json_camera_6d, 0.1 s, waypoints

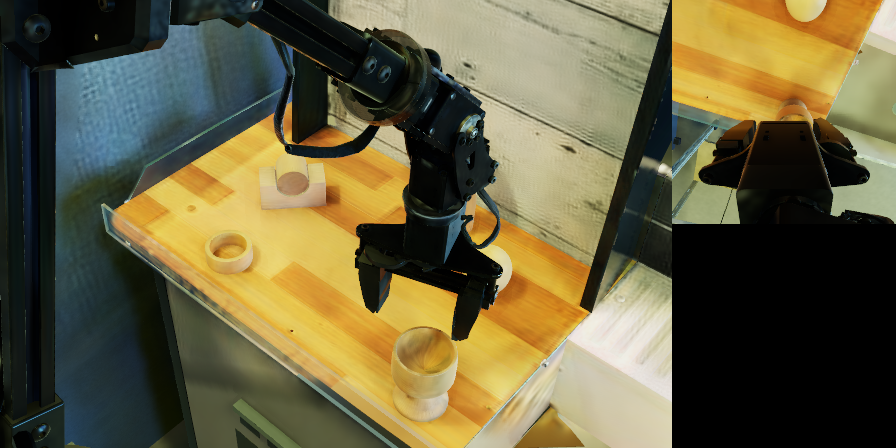R 60 56 618, -1 74 67, 92 28 -29, 56. Camera 547, 0 -73 -68
{"arm": {"position": [0.060, 0.056, 0.618], "rotation": [0.403, -0.613, 0.680, 0.915, 0.281, -0.289], "gripper": 0.056}}

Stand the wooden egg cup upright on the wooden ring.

{"arm": {"position": [0.062, 0.070, 0.604], "rotation": [0.418, -0.628, 0.657, 0.909, 0.288, -0.302], "gripper": 0.056}}
